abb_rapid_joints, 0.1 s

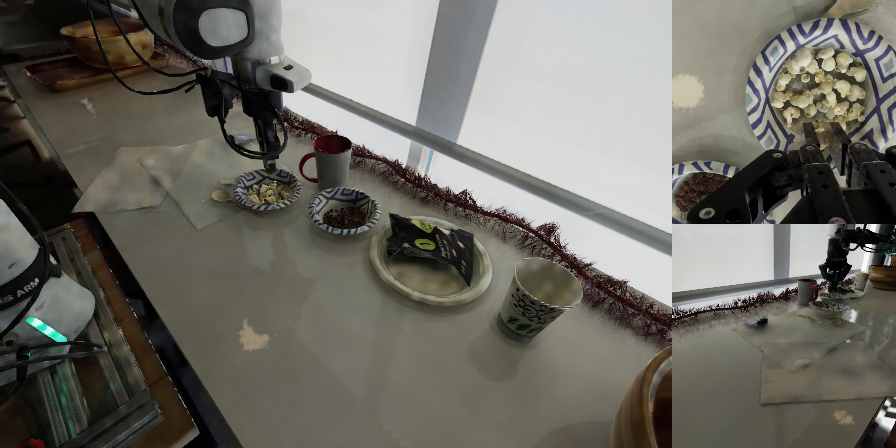R joints 1 -4 -3 -146 0 142 20, 449 -12 102, -1 0 -100, 36 93 0, 15. Camera 140 -544 480, 51 54 -67, 74 -67 2
MoveAbsJ [0.8,-3.8,-2.7,-146.3,-0.4,142.3,20.3], vmax, fine, tool0;
g_MoveTo 15.0;

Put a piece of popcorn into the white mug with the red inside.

MoveAbsJ [0.6,-4.0,-3.1,-139.0,-0.5,135.2,19.7], vmax, fine, tool0;
g_MoveTo 15.1;
